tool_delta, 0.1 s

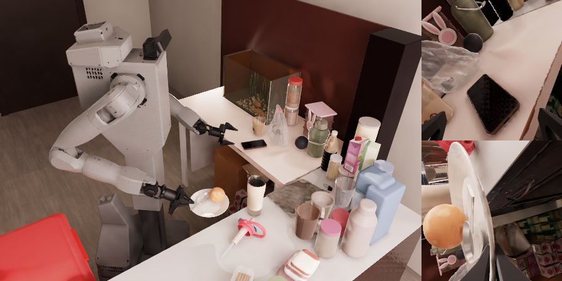R -93 1261 1311, 90 44 -3, -44 90 2, 5. L 145 1255 1875, 97 20 -15, -24 56 -79, 89. Camera 1341, 0 56 83, 100 0 0

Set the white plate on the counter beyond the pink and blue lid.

R535508488500509502495 L480483503508493482501
